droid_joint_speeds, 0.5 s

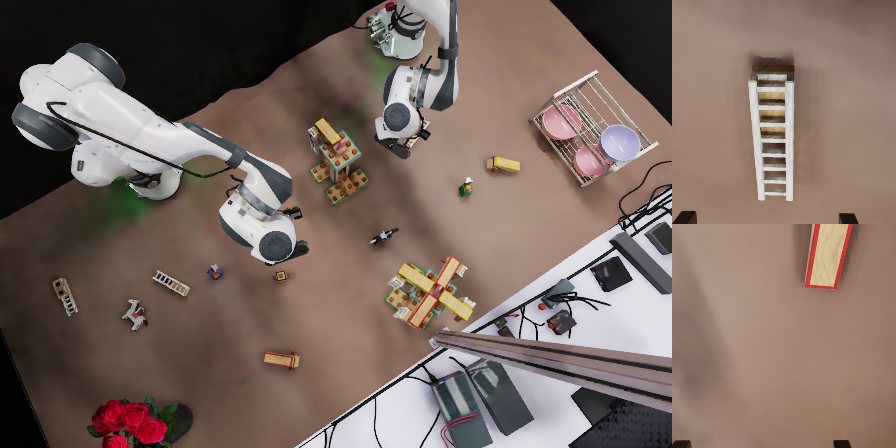R joints 48 10 -21 -116 21 104 31, 391 -234 228, -44 10 -89, -22 -98 0, 65. L joints -74 11 32 -132 10 117 23, 344 308 137, -16 45 -88, -94 -35 -1, 66. Camera 724 -233 1329, -19 12 -97, 53 85 0

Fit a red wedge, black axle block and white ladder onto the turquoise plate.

[-0.22, 0.20, 0.07, -0.04, 0.09, 0.14, -0.14, 0.26, 0.06, 0.00, -0.06, 0.01, 0.01, -0.01, -0.01, 0.25]
